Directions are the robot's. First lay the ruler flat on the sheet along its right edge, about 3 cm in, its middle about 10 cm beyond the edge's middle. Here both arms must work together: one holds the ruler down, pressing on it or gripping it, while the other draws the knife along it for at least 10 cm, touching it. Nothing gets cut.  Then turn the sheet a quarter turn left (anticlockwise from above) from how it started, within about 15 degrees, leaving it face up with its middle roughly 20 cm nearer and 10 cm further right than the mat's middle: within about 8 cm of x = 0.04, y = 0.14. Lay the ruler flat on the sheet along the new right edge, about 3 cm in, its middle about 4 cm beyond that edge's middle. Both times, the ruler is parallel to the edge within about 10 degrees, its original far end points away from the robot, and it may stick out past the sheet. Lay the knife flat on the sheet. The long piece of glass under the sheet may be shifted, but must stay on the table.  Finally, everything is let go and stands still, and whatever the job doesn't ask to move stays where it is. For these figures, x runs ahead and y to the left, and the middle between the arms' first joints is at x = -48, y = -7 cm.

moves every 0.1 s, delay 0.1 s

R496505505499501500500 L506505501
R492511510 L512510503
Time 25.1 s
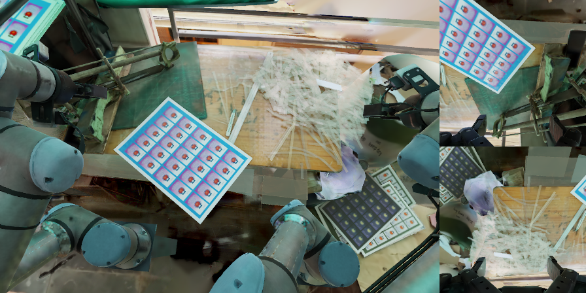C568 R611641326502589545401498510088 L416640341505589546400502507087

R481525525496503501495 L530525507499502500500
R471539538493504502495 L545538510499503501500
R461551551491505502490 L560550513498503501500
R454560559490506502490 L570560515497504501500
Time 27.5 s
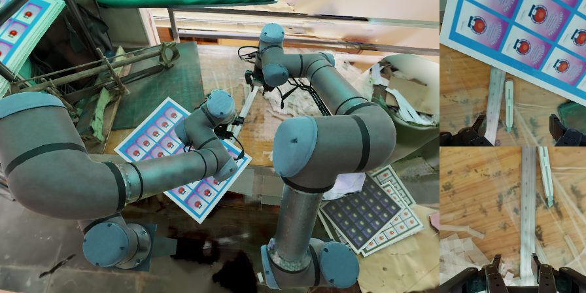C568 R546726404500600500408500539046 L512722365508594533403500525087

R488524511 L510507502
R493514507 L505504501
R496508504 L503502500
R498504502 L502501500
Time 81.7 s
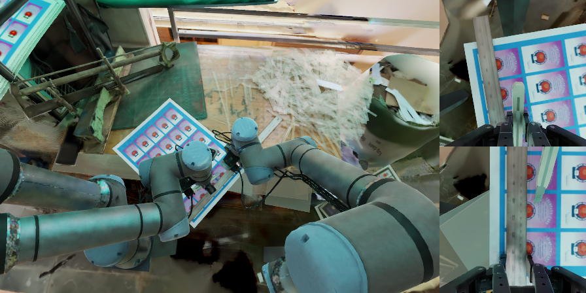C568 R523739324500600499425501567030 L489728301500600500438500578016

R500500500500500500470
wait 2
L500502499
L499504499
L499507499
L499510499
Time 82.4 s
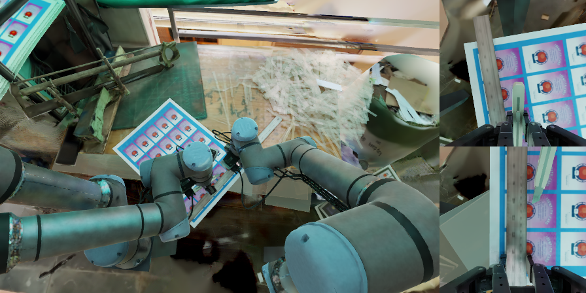C568 R523739324500600499425501567030 L489728301500600500438500579016

L499511500
L500511500
L500509499
L500507498
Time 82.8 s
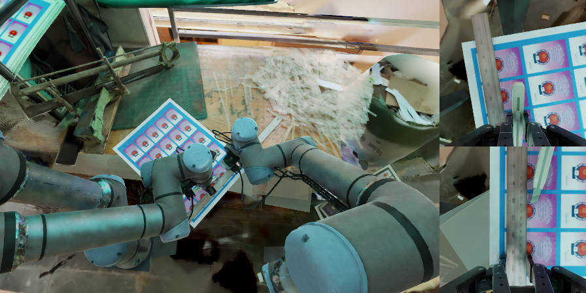C568 R523739324500600499425501567030 L489731300500600500438500579016

L501505496
L501503495
L499502492
L496501489499500501490
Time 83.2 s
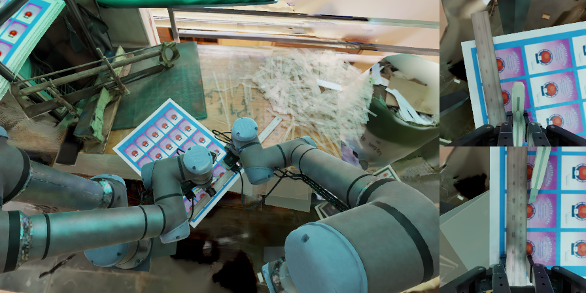C568 R523739324500600499425501567030 L489732300500600500438500579016

L490500484
L485499480498500502490
L482499476
L479499474498500502490
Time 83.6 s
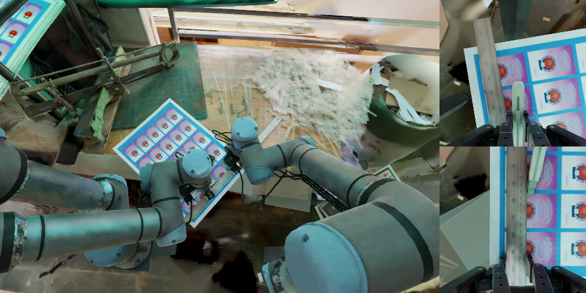C568 R523739324500600499425501566030 L487733296499600500438500579016

L478499473498500502490
L477500472498500502490
L477500472498500503490
L477500472498500503490
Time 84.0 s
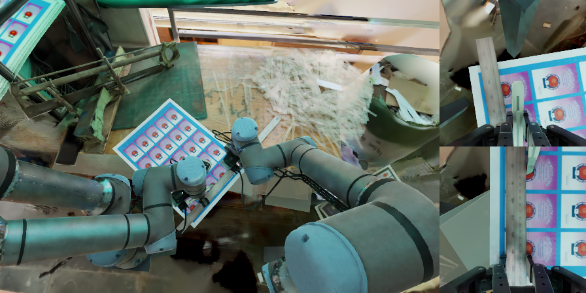C568 R523739324500600499425501566030 L482733290497600498438500578016

L477499472498500503490
L477499473498500503490
L477499473497500502490
L476499473497500502490
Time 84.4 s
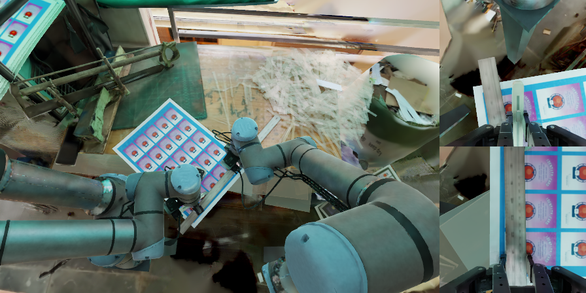C568 R523739324500600499425501566031 L477733283494600496438499578016

L476500473497500502490
L476500472498500503490
L477500473498500503490
L477500474498500503490
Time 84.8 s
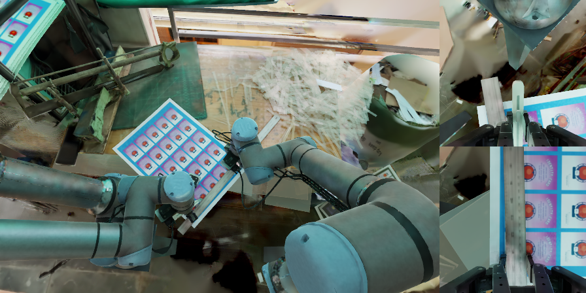C568 R523739324500600499425501566031 L471733276493600494438500578016

L481500479
L485499483
L490499489
L494499493
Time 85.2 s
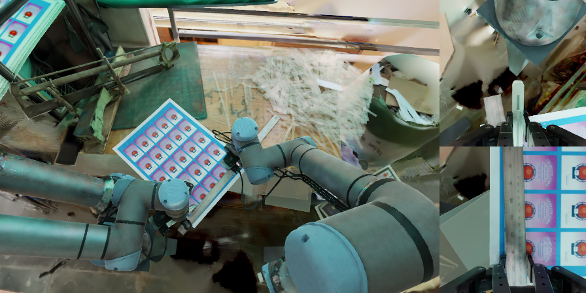C568 R523739324500600499425501567031 L467733271491599493438500578016

L497500496
L498500498
hold
hold
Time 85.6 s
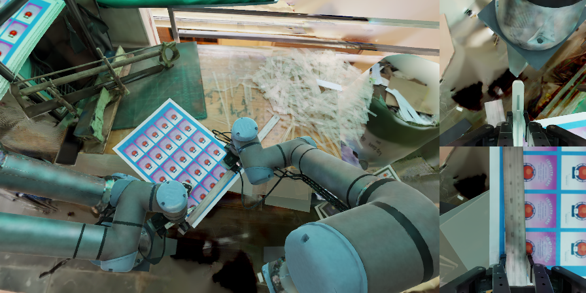C568 R523739324500600499425501567031 L466733269490599493438500578016

hold
hold
hold
hold
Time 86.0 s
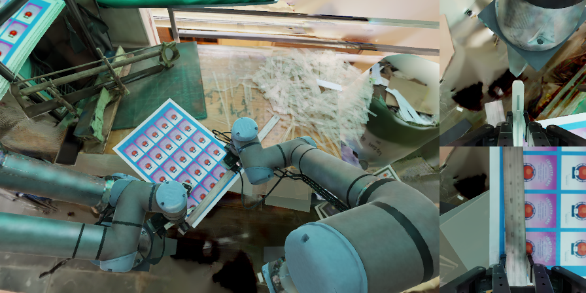C568 R523739324500600499425501567031 L465733269490599492438500578016

hold
L499497502
L498494503
L496489509
L495484515
L497486531502500497490
L499489545503500495490
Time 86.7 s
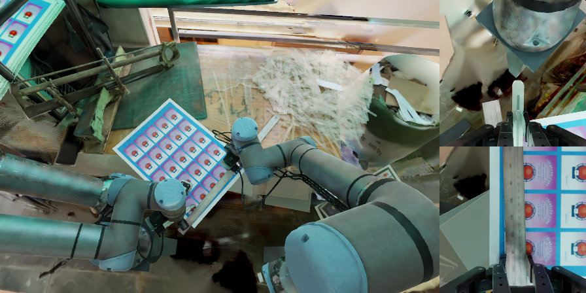C568 R523739324500600499425501567031 L464731271490599493438500578016

R500495499 L503493558505500494490
R500491499 L505496568506500493490
R501479500 L507499574506500492490
R502467502 L507500578506500492490
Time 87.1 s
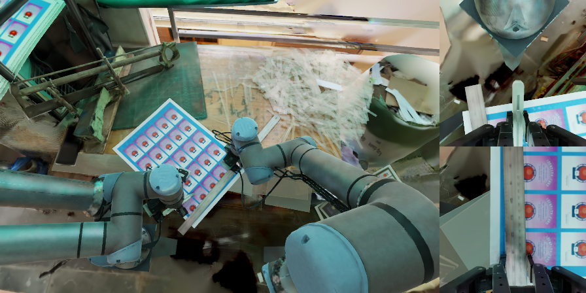C568 R523739324500600499425501567031 L464729283495600496438500578016

R514463509501498501490 L507501580506500492490
R526462515501496501490 L507501581507500492490
R545469525501493501490 L507502582507500491490
R561475532501490500490 L507502582507500491490
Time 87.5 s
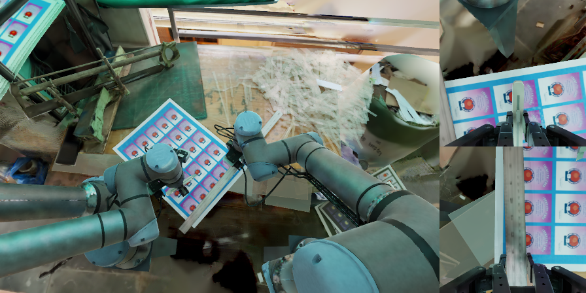C568 R525731326500600499424501565031 L466729302501600501438500578016

R573480538500488500490 L507502581507500491490
R580484542500487500490 L507502581507500492490
R585486544500487500490 L507504572506500492490
R587487545500487500490 L506507564505500493490
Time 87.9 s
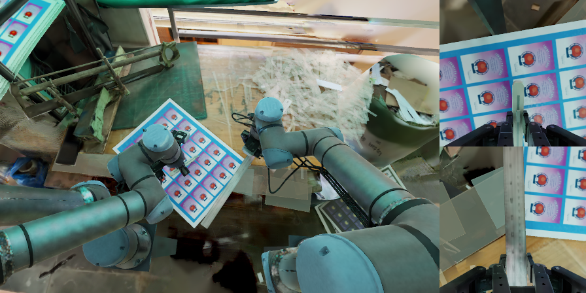C568 R541726335500600499419500558031 L467729321509599506438500578016

R588487545500487500490 L505511548504500495490
R588488545500486500490 L503515533503500497490
R588488545500486500490 L502517520
R588488545500486500490 L501518512
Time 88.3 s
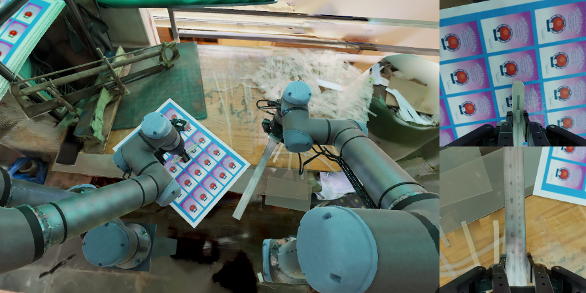C568 R562723346500600499413500549031 L468732333513599510438500578016

R588488545500486500490 L501516506
R588488545500486500490 L500514503
R583489542500487500490 L500511501
R578490539500488500490 L500508501
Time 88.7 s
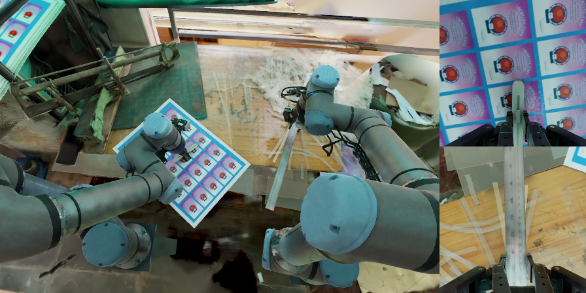C568 R582720358500600499408500538031 L468736335513598511438500579016

R563492531500490500490 L500506501
R549494524500493500490 L500504501
R532496516500495500490 L499502501500500500524
R519498510 L499501500500500500524
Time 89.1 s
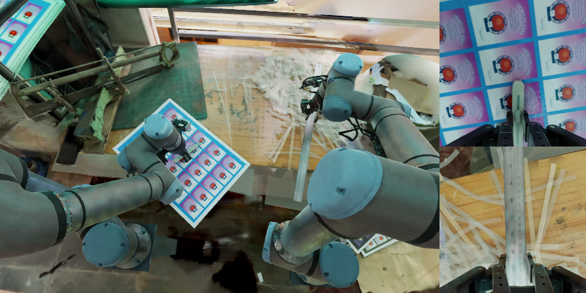C568 R598718366500600499405500530031 L468737335513598511438500579016

R510499505 L499501500500500500524
R505499503 L500501500500500500524
R502500501 L500501500500500500520
hold
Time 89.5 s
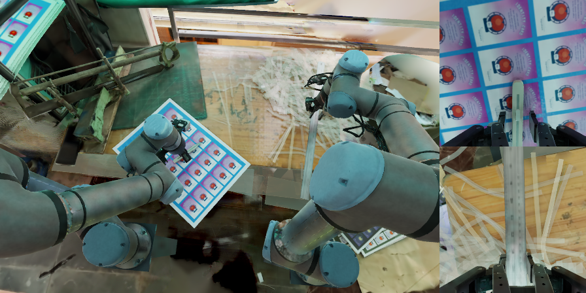C568 R601718368500600499404500529031 L468737336513598511438500578037

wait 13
L500495500
L500491500
L500479498
L500469497
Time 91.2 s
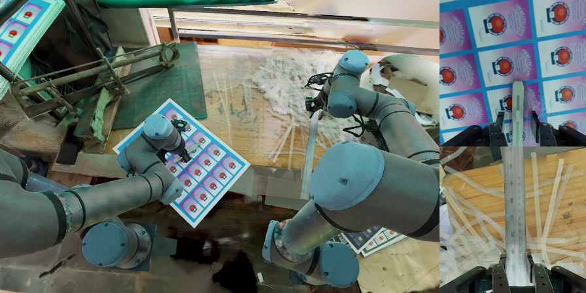C568 R601718368500600499404500528031 L468737335513599511438500579039

L496469479497500503494
L493472462495500506494
L487482440492500511486
L484490424490500514486
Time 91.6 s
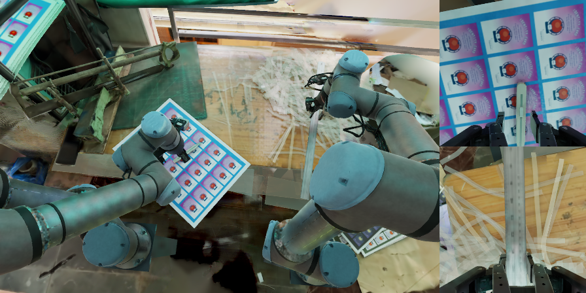C568 R601718368500600499404500528031 L467730331511599509438500578038

L480497411488500516481
L478501405487500517484
L476503402487500517480
L476504401487500517483
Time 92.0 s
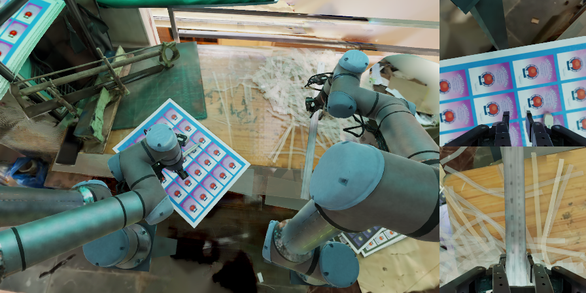C568 R601718368500600499404500528031 L464728311499600499438501578023

L476505404487500518480
L477506408487500518484
L480511425490500514488
L484514441493500511491
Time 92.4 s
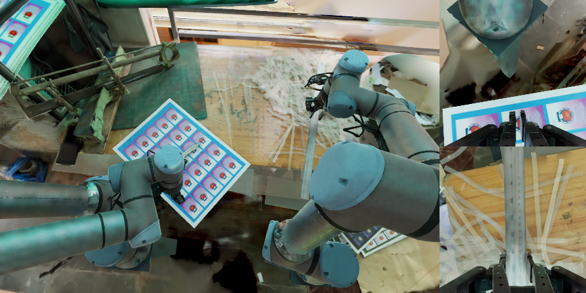C568 R601718368500600499404500528031 L459729287485598487438501578006

L489518462496500506500
L493519477497500504500
L496517488
L499514494
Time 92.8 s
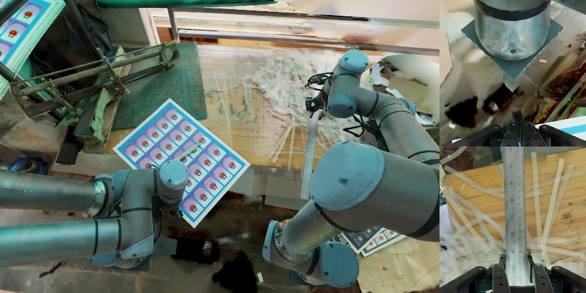C568 R601718368500600499404500528031 L457733276479596482438501578000

L500510497
L500506499
L500503499
hold
